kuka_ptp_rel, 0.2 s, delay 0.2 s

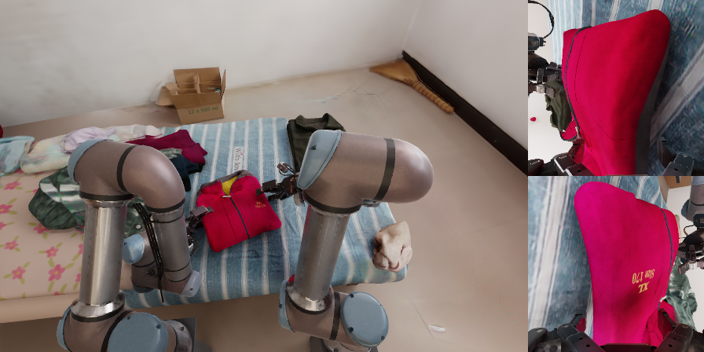R joints 72 -67 126 -128 -34 -37, 495 -57 27, 7 85 -52, -18 52 84, 88. L joints 72 -44 154 -256 -113 -61, 421 163 25, 61 -61 -50, -18 52 -84, 87. Camera -107 -31 901, 63 -4 -78, -8 -100 -2

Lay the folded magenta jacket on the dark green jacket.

; hold
